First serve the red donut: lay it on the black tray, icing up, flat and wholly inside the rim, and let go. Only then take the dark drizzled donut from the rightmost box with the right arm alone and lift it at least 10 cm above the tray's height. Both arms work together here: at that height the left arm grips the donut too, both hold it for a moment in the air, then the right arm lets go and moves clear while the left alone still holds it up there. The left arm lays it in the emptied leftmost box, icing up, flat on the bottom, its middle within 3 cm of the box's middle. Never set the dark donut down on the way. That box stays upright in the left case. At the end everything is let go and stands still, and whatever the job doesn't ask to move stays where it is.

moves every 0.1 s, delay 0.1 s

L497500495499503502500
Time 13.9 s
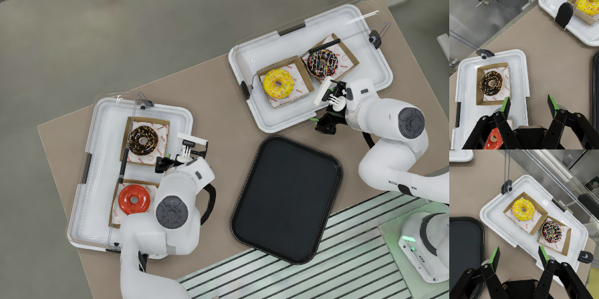C578 R568797350462584539546480587087e662690255 L472802311500587550598511482088e472691180

L494500490497506505500
L489498482496510508493
L487496478495512510493
L485497475494512510490
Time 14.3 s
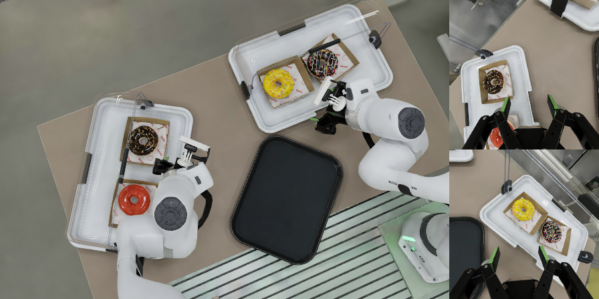C578 R568797350462584539546480587087e662690255 L468802304497589545593520468081e472691175

L486498476494513511500
L486498477495513511492
L485499476495513511500
L485498475494513511492
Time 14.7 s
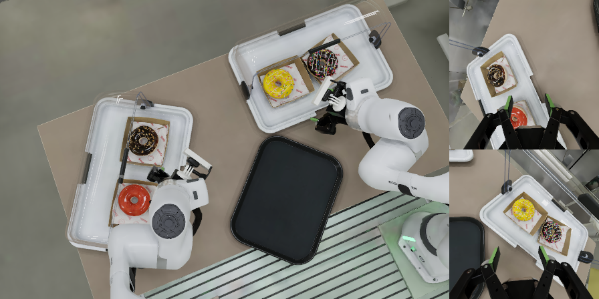C578 R568797350462584539546480587087e662690255 L462802293489592538578531446073e472692164

L485498476494513510500
L485497477495513510492
L485498476495513511500
L485498475494513511492
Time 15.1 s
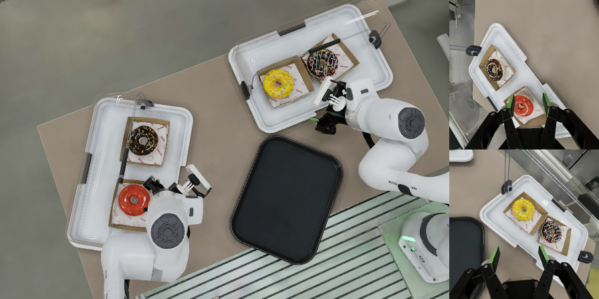C578 R568797350462584539546480587087e662690255 L457801285483593534563536431064e473695156

L486498476494513511500
L485498477495513510492
L485499477495513511495
L482503481496511509492
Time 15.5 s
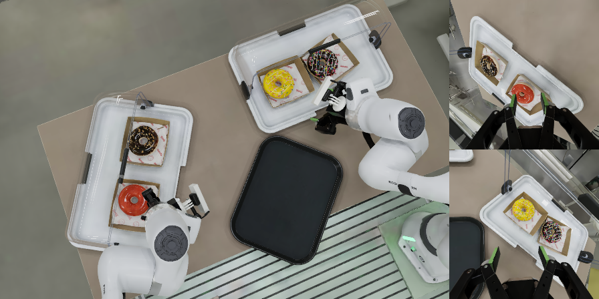C578 R568797350462584539546480587087e662690255 L451800275475592530541538417056e474698148

L482507488497508507500
L483509493497507505500
L488506495498505504500e496500501
L492505499499502502500e495498504
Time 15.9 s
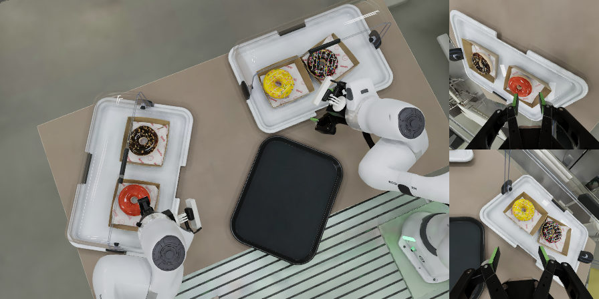C578 R568797350462584539546480587087e662690255 L444803271470591529529537412052e475699145

L494506502
L495506503
L494505503
L494504503
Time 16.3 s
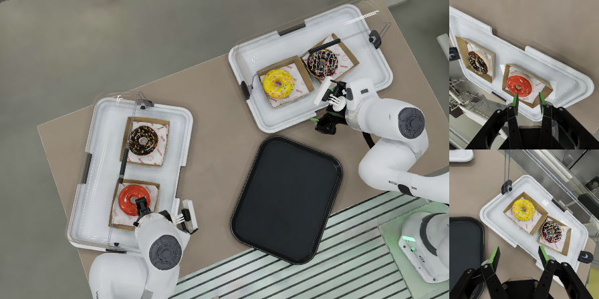C578 R568797350462584539546480587087e662690255 L442805272470591528529537412052e474698147

L494505503
L494505502
L497502501
hold
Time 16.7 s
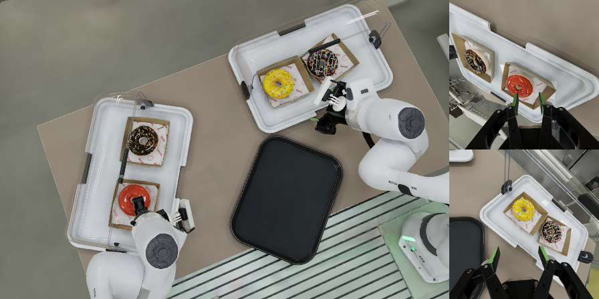C578 R568797350462584539546480587087e662690255 L441807272470591528529537412052e474696151

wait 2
L495508504
L491517508
L489524510
L491521509
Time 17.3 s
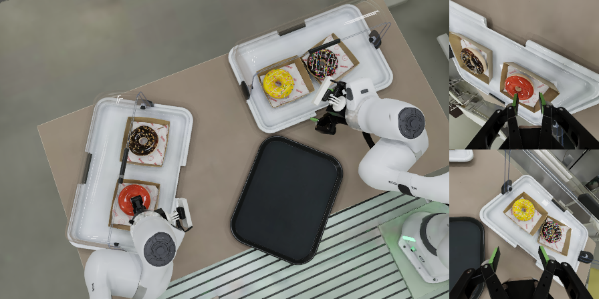C578 R568797350462584539546480587087e662690255 L438814275470591528529537412052e474694159

L494512506
L496509504
L496509504
L497507503
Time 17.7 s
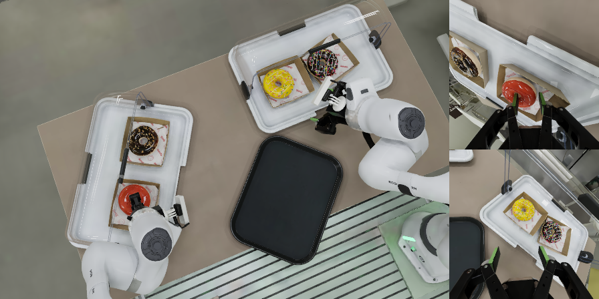C578 R568797350462584539546480587087e662690255 L436818276470591529529537412052e474692167

L499503502
hold
L500500499500501501460
L499500499500501501460
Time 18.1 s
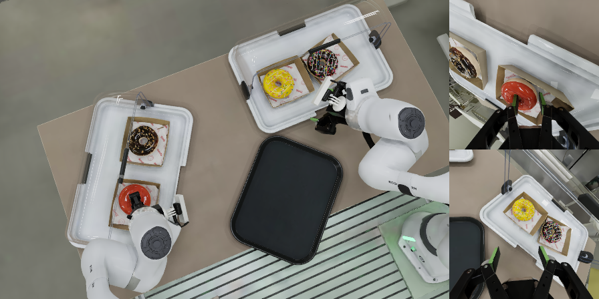C578 R568797350462584539546480587087e662690255 L436819277469591529528538412045e474691169

L500500499500500500460
L500500499500500500461
L500501499500500500464
L500501499500500500464
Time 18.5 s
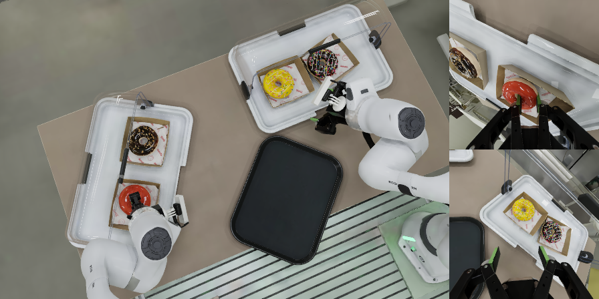C578 R568797350462584539546480587087e662690255 L436818277469591529528538412036e474692168

L500500499500500500464
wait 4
L500496499
L500492499
L500487500e493503482
L501486500e492504481
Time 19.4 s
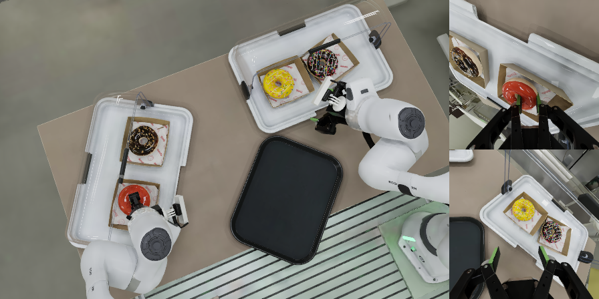C578 R568797350462584539546480587087e662690255 L436816276469590529528538412036e474692166

L500492500
L500498500
hold
hold
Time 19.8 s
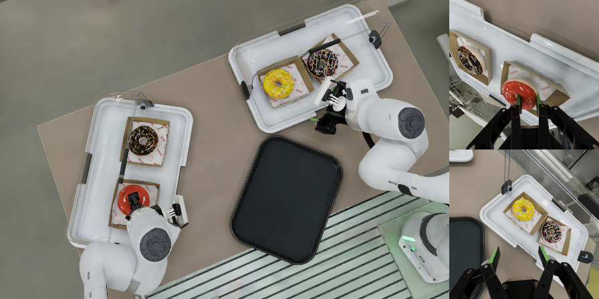C578 R568797350462584539546480587087e662690255 L436814276469591529527538412036e472693162

hold
hold
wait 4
R502500502502496499500 L506490500
R504501504503493497500 L513480499
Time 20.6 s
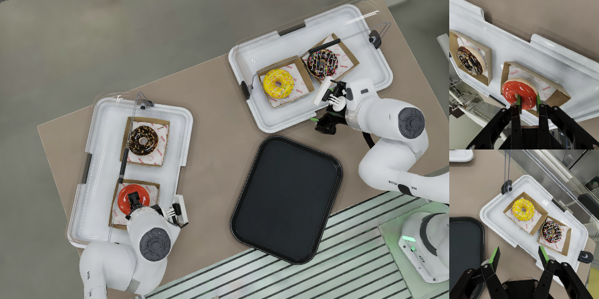C578 R569797350462584539542478588087e663690255 L437812277470591530528538412036e472694158

R506501506504491497500 L522472496
R505501507504490496500 L526473495499502500490
R505501507504490497500 L527477496499503500490
R505501507505490496494 L530485498499505500490
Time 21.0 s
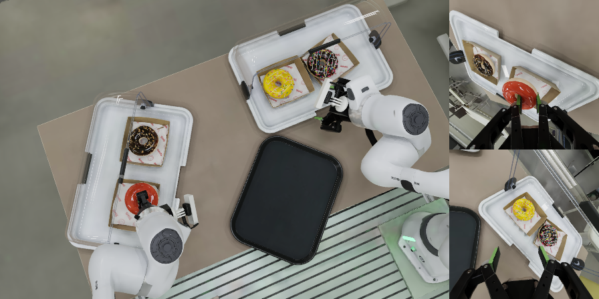C578 R571798353461584539528471592086e664690257 L448801276470591530524538411036e470697149

R504500506505489496494 L534491498500507500490
R505501506504489496500 L537496499500508499490
R503500504502494499500 L521497498500505500490
R503500505503494498500 L521498498499505500490
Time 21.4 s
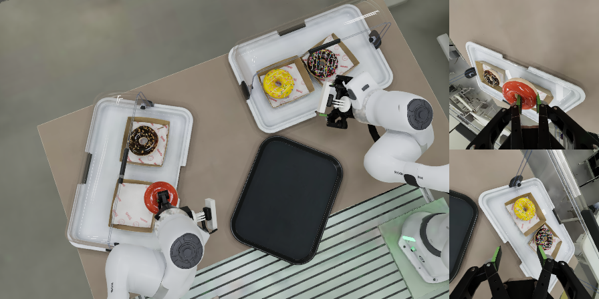C578 R573798355460583538516465592081e666690259 L459799276474591533516538409036e467699145

R503500504504491497500 L528498500500507500490e486502498
R507501507504490496500 L539498500500509500490e483502499
R504500505503494498500 L522498498500505500490
R502500504503494498496 L519498499500505500490
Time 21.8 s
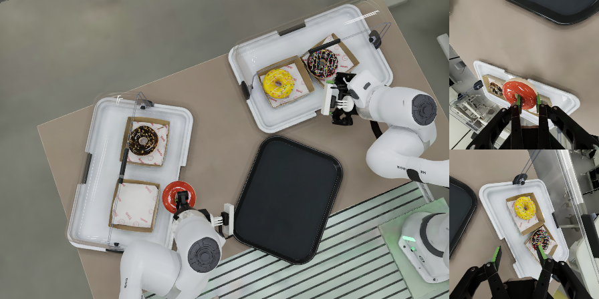C578 R575798357460583538503460592081e667690261 L471799276477591535507538408036e463700144

R503500504504491497500 L527497500500508500490
R506501507504490497500 L539498500500509500490
R504500505503494498500 L522498500500504500490
R503499504503493498500 L520499501499504500490
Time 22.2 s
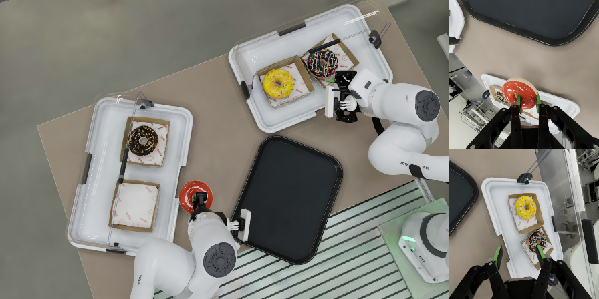C578 R576799359459583537489455589077e669691264 L482798277481591538496538407036e461699146

R504499505504490497500 L528498501499508500490
R506500507504490497500 L539498500500510500490
R504500503502494498500 L522499500500505500490
R502500502503494498495 L520499500500504500490
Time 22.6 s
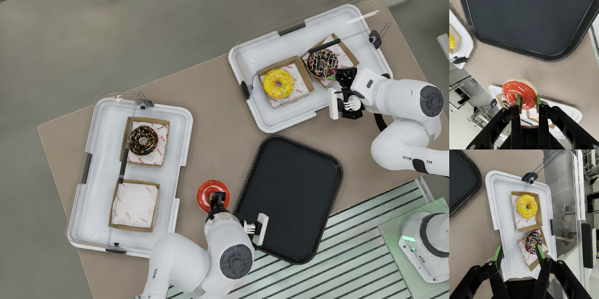C578 R578799361458583536478452585077e671691265 L493798277485591539487538408036e460698149

R504499505504491496495 L528498501500507500490
R507500507504490496500 L540498501500509500490
R504500504502494498500 L522500501499505500490
R503500503503493498500 L520499501500505500490e496496512
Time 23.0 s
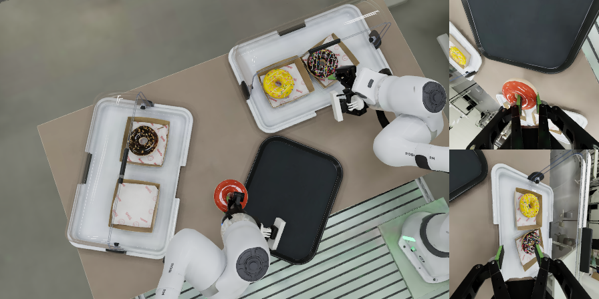C578 R580799363457583536465448578072e672691267 L506797278489591541477537410036e459696155

R504500504504490497500 L527498500500508500490
R506500507504490497500 L539498500500509500490
R503499504502494498500 L522499501500505500490
R502500503502494498495 L521499502500505500490
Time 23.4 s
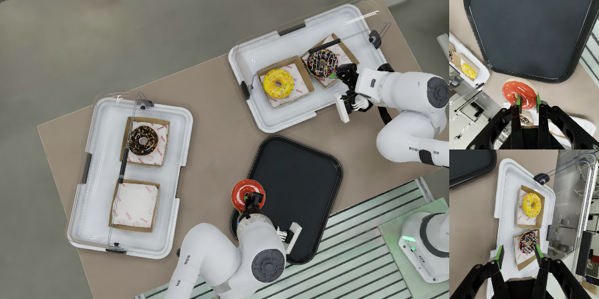C578 R582799365457583535453446570071e674692269 L517796278493591542467538413036e460694160

R504500505504491497495 L527498500500507500490
R507501507505489496500 L538498500499509500490
R504499503503494498500 L523499501499505500490
R502500503502494498500 L520501501500505499490
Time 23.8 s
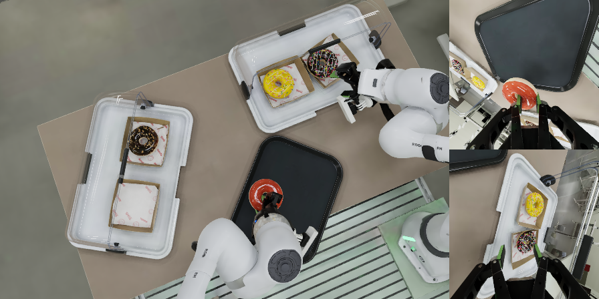C578 R583799367456583534443445561067e676692271 L529796278498591542459537417036e463692166

R504500505503491497500 L527504500500508500490
R507500507504489496500 L538507500500509500490
R504499503503493498500 L523504502500505500490
R503500503502494498500 L512512502500503500490
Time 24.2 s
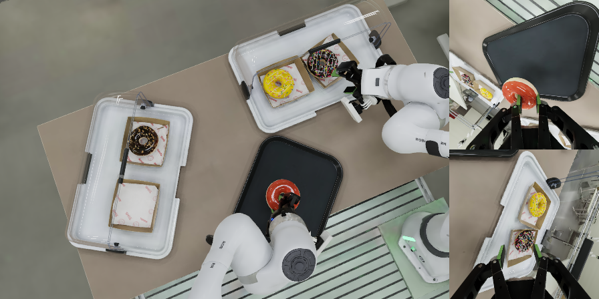C578 R585799369456584533435445552067e678693272 L540798278502591542451537421036e467691172

R503501505504490497500 L510523500501504500490
R506501507504490496500 L517531500500504500490
R506500506505489496493 L510533501
R506500507506487495493 L502531502
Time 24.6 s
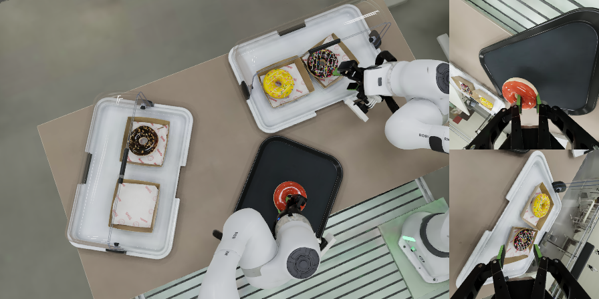C578 R587800371456584532423447535062e680694274 L544811278504591541448537423035e473691181

R505500506504490497500 L498524501
R507500507504489496500 L500518500
R507501508506485495500 L500511501
R509502510506484494500 L500506500
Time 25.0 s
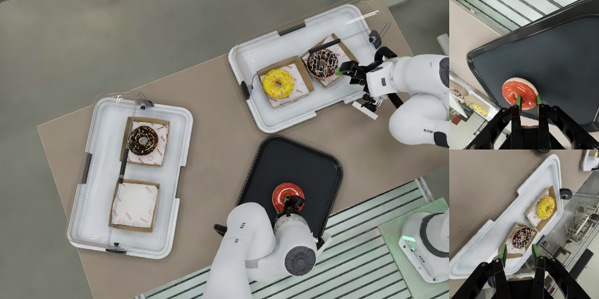C578 R590800374456585531416450518060e683695276 L544818278504591541448537423035e477691186

R508501509506484495500 L501503501
R506502511506485494493
R506504512506485494493
R502507515506485495493
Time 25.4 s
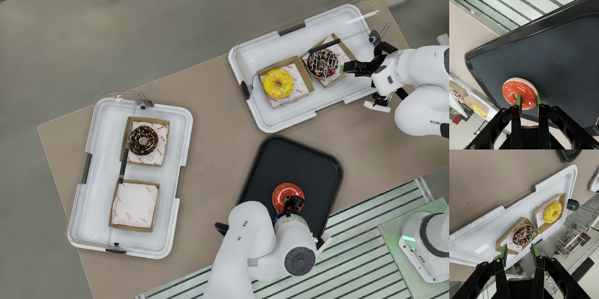C578 R593801378457586529410457493053e686697281 L544819278504591541448537423035e478691187

R500509515505487496500
R499509513504491497500
R497507510502495498500e505508516
R496506508e506508515
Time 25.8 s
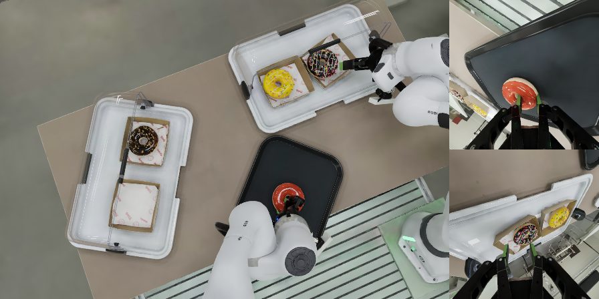C578 R593805384458586528410463478050e686699286 L544819278504591542448537423035e478691187

R496506505
R497505505
R496504505
R496504506
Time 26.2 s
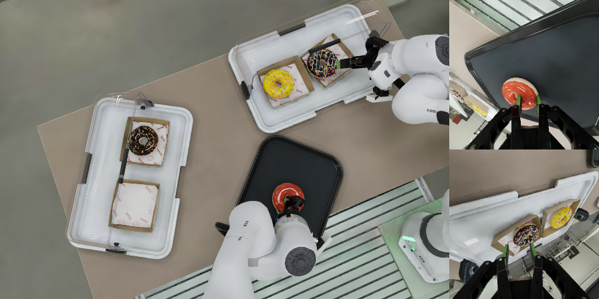C578 R591807386457586527410462478050e686701291 L544819278504591542448537423035e478691187

R498504505501499500500e503506509
R499503503e505505507
hold
hold
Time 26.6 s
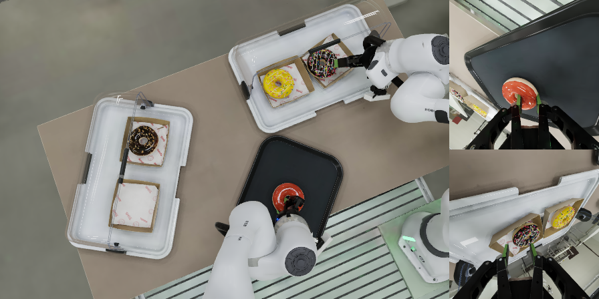C578 R591808387457586528410463477050e686702293 L544819278504591542448537423035e478691187

hold
hold
hold
L499500499500500500517
L498500498500500500517
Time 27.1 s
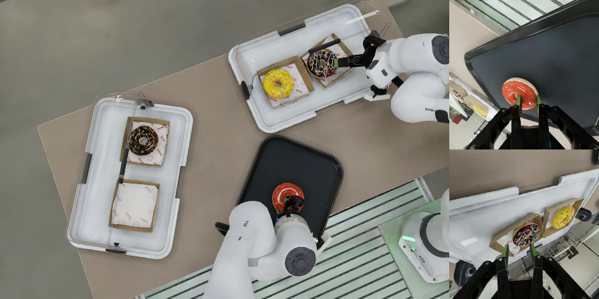C578 R591808387457586528410463477050e687702293 L544819278504591542448537423035e478691187

L498500498500500500517
L499499498501500500511
hold
hold
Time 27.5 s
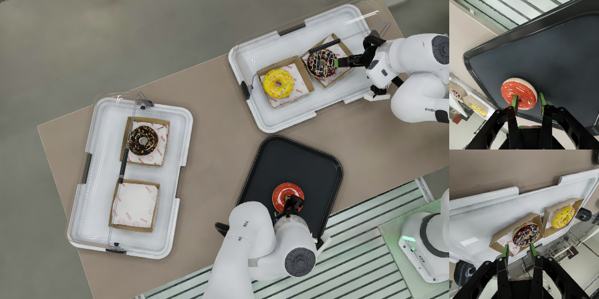C578 R591808387457586528410463477050e687702293 L544819278503591542447537424052e478691187

hold
hold
hold
hold
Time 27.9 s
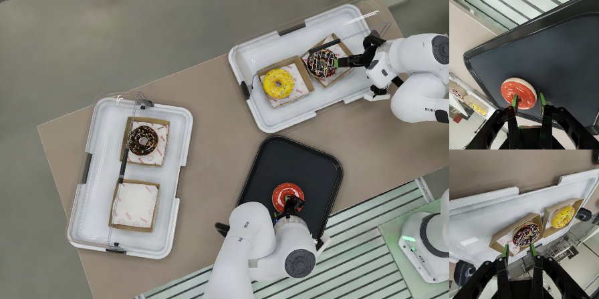C578 R591808387457586528410463477050e686702293 L544819278503591542448538424052e477691185

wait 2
R498502501 L500489495
R497504503 L499479491
R497506505 L496468489500502500500
R497507506 L494466490500503500500
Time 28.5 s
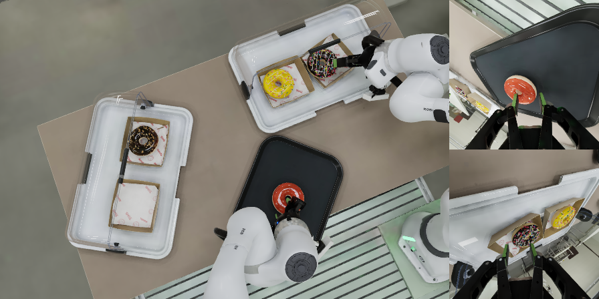C578 R590809388457586528410463477050e685703295 L543809275505590543446538425052e471691178

R497507505 L493469493500503499500
R497507505 L491472502501507499500
R497508505e500506510 L487473511502511499500
R497508505e501506510 L485476515502510498500
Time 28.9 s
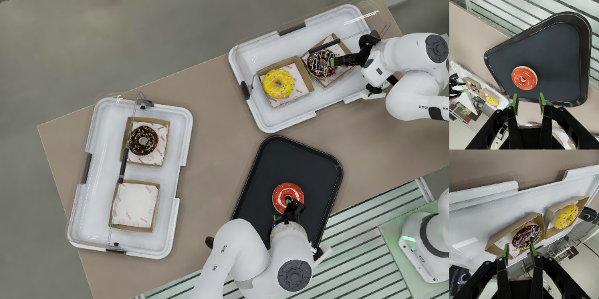C578 R589812389457586528410463477050e684703297 L539798276510589544440541431052e463692169

R496508504 L487477515503511497500
R497507504 L487479517503513498500
R497506503 L486482518502511498500
R497507502 L487482518502511498500
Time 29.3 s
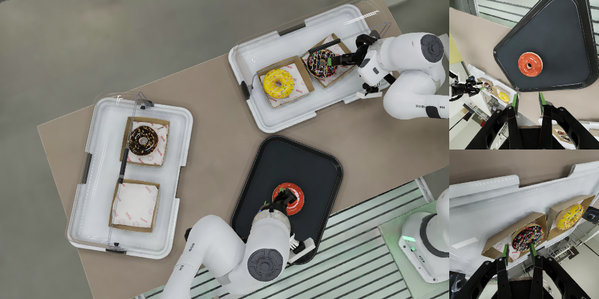C578 R587814391457586528410463477050e683705301 L533789284520587546431545444052e454694168

R497508503 L489479519503512498500
R497507502 L487481519502510498500
R497506502 L487481518502511498500
R498507502 L488479518502513498500
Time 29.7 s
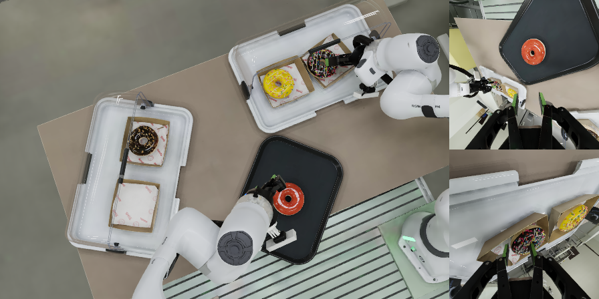C578 R586817391457586528410463477050e681706303 L528780291529584546424550458052e445696170

R497507502 L487480518502511498500
R497505502 L487481517502511498500
R499504502 L489482517502511498500
R499504501 L487483518501511498500
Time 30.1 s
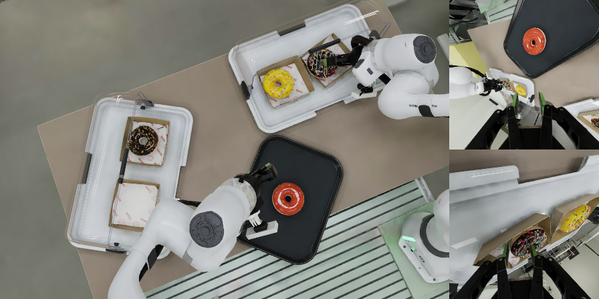C578 R585818392457586528410463477050e680706304 L522772299540581544420554473052e437699173

R499503500 L493490509501506499500
R499503500 L497493507501504499500
R499503501 L497493507501505500500
R499504501 L493491510501505499500
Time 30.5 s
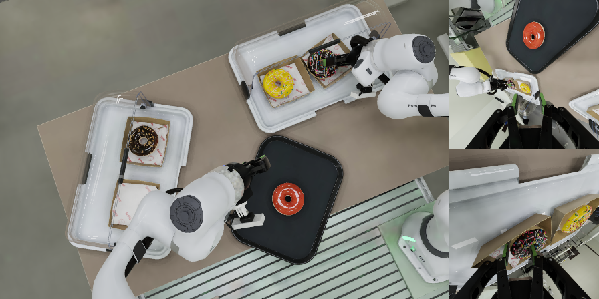C578 R585819392457586528410463477050e679707304 L520768303544579542419555482052e432701175

R499503501 L497495505500503499500
R500502500 L500500501
R500502500499500500460 L502501499
R500502500499500500460
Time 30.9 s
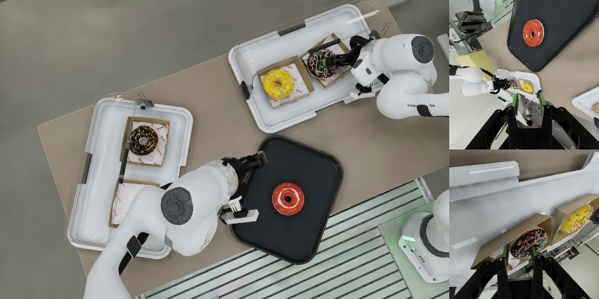C578 R585819392457586528410463477047e679707305 L519766304546579541419556484052e430702177

R500502500500500500460
R500502499500500500460
R500502499500500500461
R500502499500500500461
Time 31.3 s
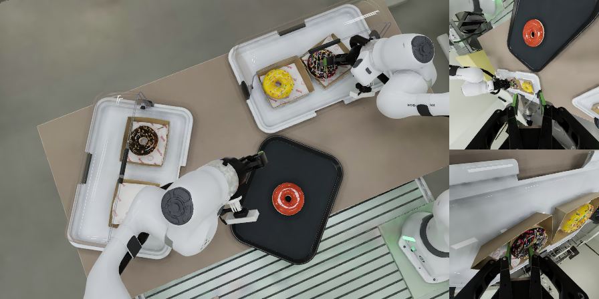C578 R584819393457586528410462477038e679707305 L519766304546579541419556484052e430702177

R500502499
R501502499
R501502499
R501502499
R501498499
R501495499
R501494498
R501495498
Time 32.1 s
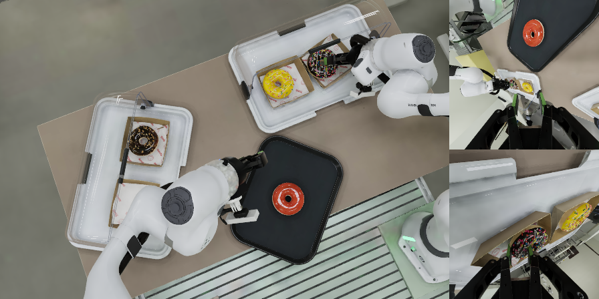C578 R584817393457586528410462477037e680707304 L519766304546579541419556484052e430702177

R501494498
R501493499
R501494499
R501498499
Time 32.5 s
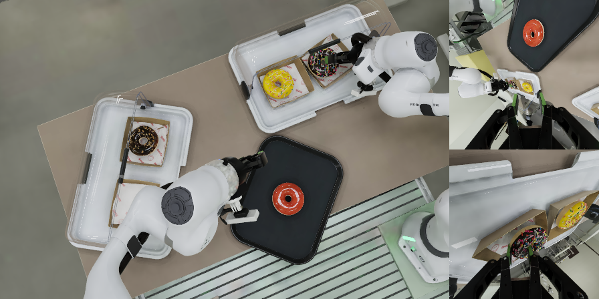C578 R584815392457586528410462477037e681706303 L519766304546579541419556484052e430702177

hold
hold
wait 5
R502490494
R505479487
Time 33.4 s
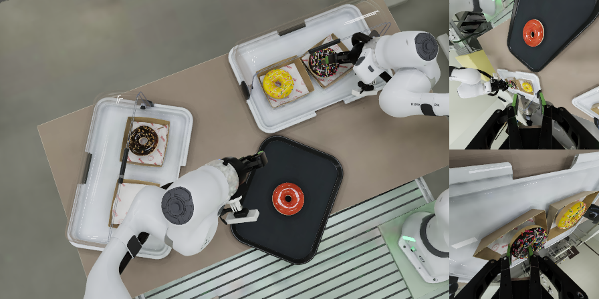C578 R584814392456586528410462477037e682705300 L519766304546579541419556484052e430702177

R505468475
R503463466500499500490
R493472465501499502490
R487484469502499503490
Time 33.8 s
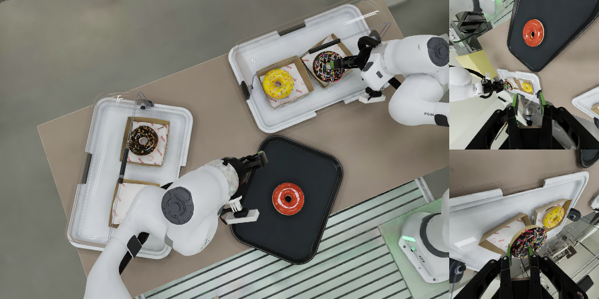C578 R584799379455584528412461475037e687701289 L519766304546579541419556484052e430702177

R480492471502499504490
R488494482
R490494485501500501490
R485493479502499502490
